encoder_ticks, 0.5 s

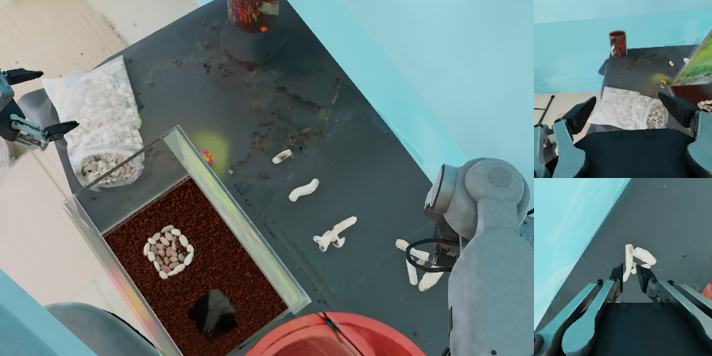R joints -17 49 -35 75 150 9 73, 489 -256 50, 0 1 -100, -92 -38 0, 25. L joints 121 -50 -42 -113 -33 -1 7, 299 335 137, 79 -20 -58, -25 -97 0, 100. Camera 145 -198 1096, 25 20 -95, 63 -78 0
1850,2611,1645,2902,3755,2155,2878,25,3419,1476,1566,764,1676,2037,2133,100

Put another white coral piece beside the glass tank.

1841,2626,1638,2871,3747,2145,2856,25,3419,1476,1566,764,1676,2037,2133,100
